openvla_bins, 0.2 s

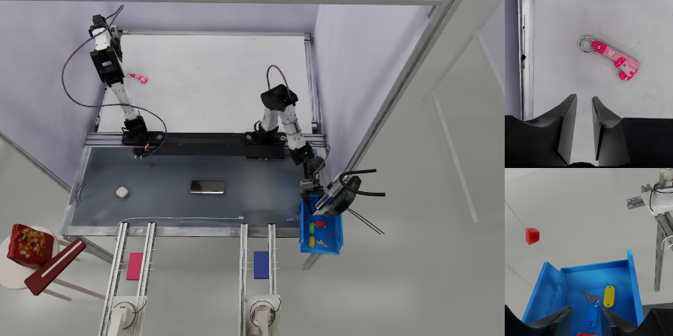R 258 174 1317, 7 97 -21, -96 12 26, 29. L -690 -560 1687, -7 5 100, 98 -16 8, 16. Camera 1406, 0 -45 -89

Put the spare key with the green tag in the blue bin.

118 110 129 126 130 128 84 128 128 128 128 128 128 50
